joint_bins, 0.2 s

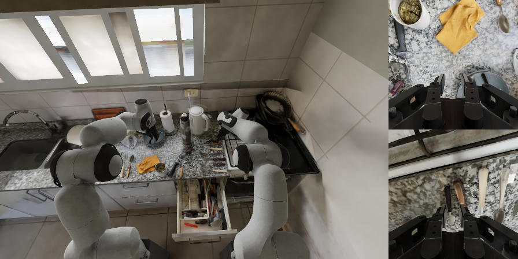R joints -1 48 3 -82 32 129 35, 732 -206 271, 5 44 -90, -99 16 2, 22. L joints 10 22 -15 -105 7 126 147, 637 266 389, 0 0 -100, 34 94 0, 29. Camera -67 -49 1268, 67 3 -75, 1 -100 -3

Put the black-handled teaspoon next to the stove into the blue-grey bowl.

128 128 129 128 127 129 128 66 128 128 128 128 128 128 128 88
